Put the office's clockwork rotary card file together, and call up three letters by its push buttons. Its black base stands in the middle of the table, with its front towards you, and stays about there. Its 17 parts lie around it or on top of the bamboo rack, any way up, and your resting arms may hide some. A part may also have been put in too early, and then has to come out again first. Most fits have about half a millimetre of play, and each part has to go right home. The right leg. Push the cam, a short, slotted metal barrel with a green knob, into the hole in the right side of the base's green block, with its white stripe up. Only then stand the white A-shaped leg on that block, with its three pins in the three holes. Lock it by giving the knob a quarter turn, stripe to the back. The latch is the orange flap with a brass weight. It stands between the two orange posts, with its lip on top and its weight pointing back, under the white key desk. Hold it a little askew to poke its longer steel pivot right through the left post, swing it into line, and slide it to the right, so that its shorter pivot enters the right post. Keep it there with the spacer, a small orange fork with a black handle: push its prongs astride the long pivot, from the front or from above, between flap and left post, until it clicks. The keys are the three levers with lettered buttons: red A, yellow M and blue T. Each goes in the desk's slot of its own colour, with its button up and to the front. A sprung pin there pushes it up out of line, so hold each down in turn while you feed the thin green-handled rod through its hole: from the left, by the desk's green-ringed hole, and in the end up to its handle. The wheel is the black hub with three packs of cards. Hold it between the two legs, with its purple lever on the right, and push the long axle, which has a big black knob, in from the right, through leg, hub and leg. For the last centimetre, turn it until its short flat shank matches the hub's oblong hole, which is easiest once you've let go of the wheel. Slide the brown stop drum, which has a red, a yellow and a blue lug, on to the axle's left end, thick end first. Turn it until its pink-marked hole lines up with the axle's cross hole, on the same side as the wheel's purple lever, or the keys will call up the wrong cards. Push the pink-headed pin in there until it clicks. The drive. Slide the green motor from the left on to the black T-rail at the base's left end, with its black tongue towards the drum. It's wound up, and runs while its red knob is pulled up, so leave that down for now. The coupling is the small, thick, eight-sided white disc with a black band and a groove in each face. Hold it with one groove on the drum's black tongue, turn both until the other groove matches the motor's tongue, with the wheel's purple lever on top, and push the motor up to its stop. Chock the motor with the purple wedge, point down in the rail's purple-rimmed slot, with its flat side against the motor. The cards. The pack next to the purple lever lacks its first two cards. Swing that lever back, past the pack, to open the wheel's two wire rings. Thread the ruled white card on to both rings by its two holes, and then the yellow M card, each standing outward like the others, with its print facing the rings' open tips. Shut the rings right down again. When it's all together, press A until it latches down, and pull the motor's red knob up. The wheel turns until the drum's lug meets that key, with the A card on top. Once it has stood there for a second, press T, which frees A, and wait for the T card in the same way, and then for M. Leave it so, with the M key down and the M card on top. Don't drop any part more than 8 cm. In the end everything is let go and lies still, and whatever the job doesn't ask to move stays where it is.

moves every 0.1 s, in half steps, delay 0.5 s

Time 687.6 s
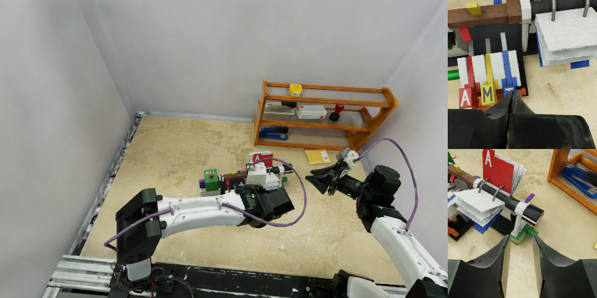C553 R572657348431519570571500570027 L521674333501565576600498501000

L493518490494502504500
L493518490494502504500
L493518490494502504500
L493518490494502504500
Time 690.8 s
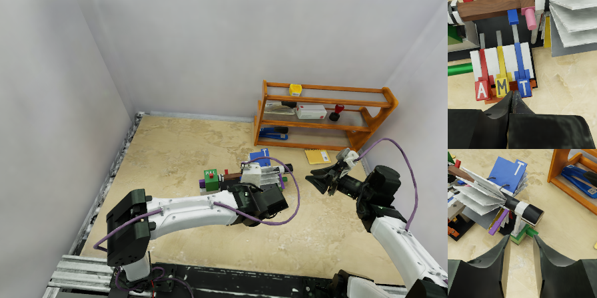C553 R572657348431519570571500570027 L517673331501569572600499499000

L516500499
L516502501
L516502499
L516502499
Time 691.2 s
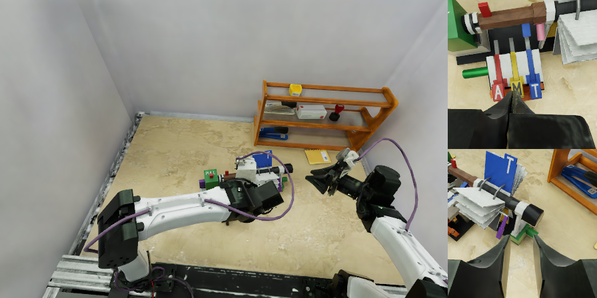C553 R572657348431519570571500570027 L512668332499568573600501501000

L516502499
L514502501
L512502501
L508502501
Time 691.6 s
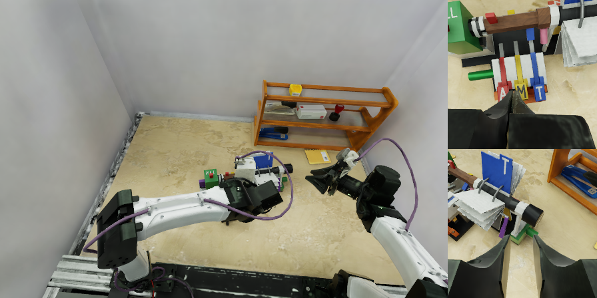C553 R572657348431519570571500570027 L511668333497567574600502501000

L504502500
hold
hold
hold
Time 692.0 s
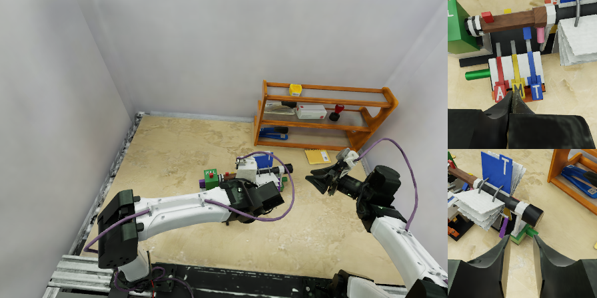C553 R572657348431519570571500570027 L513668332498567574600502500000

hold
hold
hold
hold
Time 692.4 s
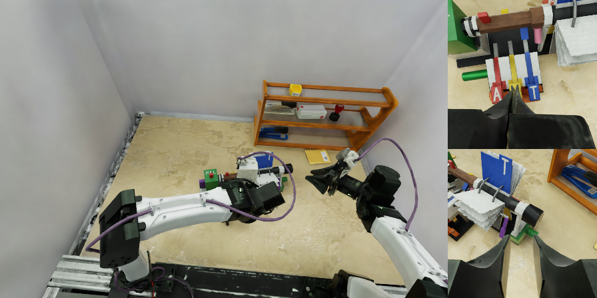C553 R572657348431519570571500570027 L514668333499567574600501501000

hold
hold
hold
hold
hold
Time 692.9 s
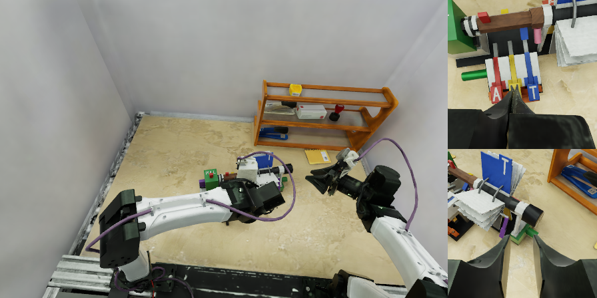C553 R572657348431519570571500570027 L514668333499567574600501501000

hold
hold
hold
L502510498498502498500
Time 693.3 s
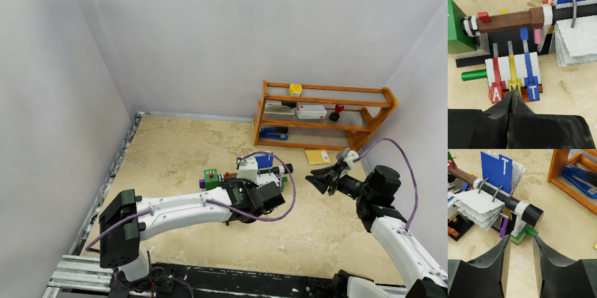C553 R572657348431519570571500570027 L514668333499567574600501501000

L504522496
L506530494
L503536490
L503534488
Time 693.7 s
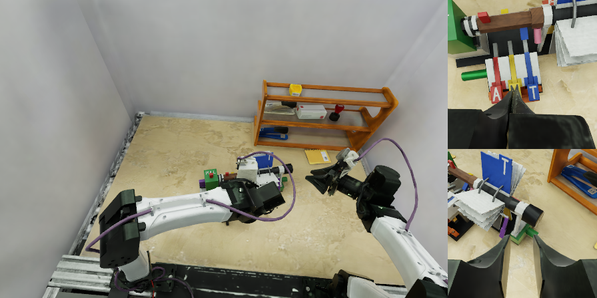C553 R572657348431519570571500570027 L514668333499567574600500501000

L503532488
L501528492
L499528492
L499534490
L497538486496502504500
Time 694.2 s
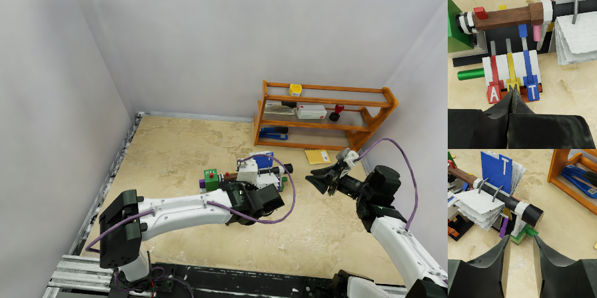C553 R572657348431519570571500570027 L514671332500567575600500500000

L497544482494502504500
L495540484492502505500
L493536486492502505500
L493528492492502505500
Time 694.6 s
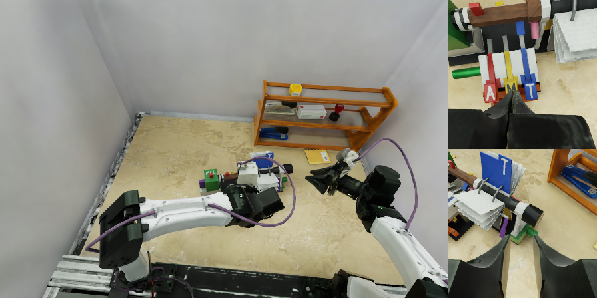C553 R572657348431519570571500570027 L515672332501566575600498500000

L493526492492502505500
L493524492492502505500
L493524492492502505500
L493522492492502505500
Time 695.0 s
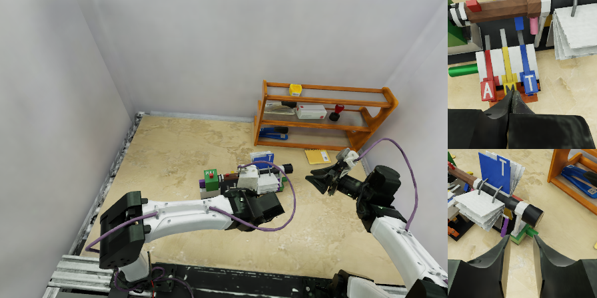C553 R572657348431519570571500570027 L515674330501565576600498500000

L494518494494500504500
L494518494494500504500
L494516494494500504500
L496516494494500504500
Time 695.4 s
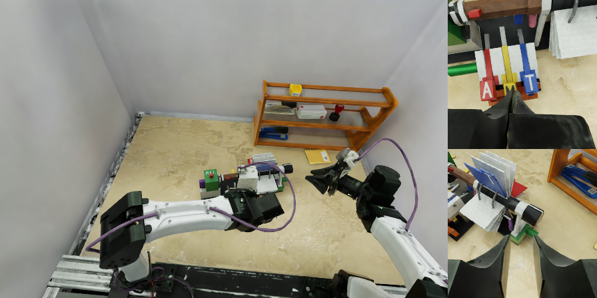C553 R572657348431519570571500570027 L515675330501565576600498500000

L496516494494500504500
L496514494496502504500
L496514494496500504500
L496514494496500504500
